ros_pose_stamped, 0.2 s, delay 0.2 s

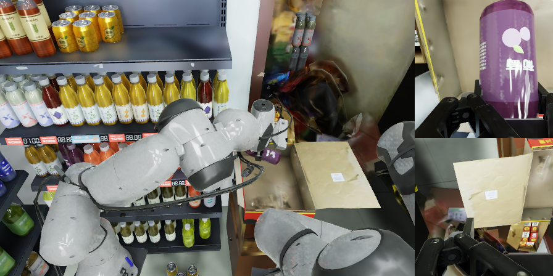R 289 -540 402, 47 2 -88, -4 100 0, 89. L 577 -181 137, 28 -7 -96, -96 4 -28, 59. Camera -314 -95 1022, 73 12 -68, 17 -99 0
right_pose: {position: {x: 0.2890, y: -0.5398, z: 0.4024}, orientation: {x: -0.020, y: 0.969, z: 0.006, w: 0.245}}
right_gripper: {position: 0.0888}
left_pose: {position: {x: 0.5771, y: -0.1810, z: 0.1369}, orientation: {x: -0.680, y: 0.718, z: -0.123, w: 0.076}}
left_gripper: {position: 0.0595}

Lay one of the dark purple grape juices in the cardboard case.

right_pose: {position: {x: 0.2893, y: -0.5399, z: 0.4024}, orientation: {x: -0.020, y: 0.969, z: 0.006, w: 0.245}}
left_pose: {position: {x: 0.6514, y: -0.2344, z: 0.1450}, orientation: {x: -0.723, y: 0.663, z: -0.173, w: 0.091}}
left_gripper: {position: 0.0203}
